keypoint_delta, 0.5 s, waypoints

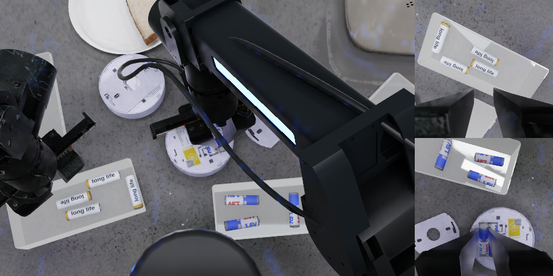R 16 665 209, 9 97 -23, -94 0 -34, 13. L -197 631 138, 0 100 0, -72 0 -70, 22. Camera 719, 0 95 30, 100 0 0

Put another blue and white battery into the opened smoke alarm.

R498502505496499499506499502 L500500500503500503497500497
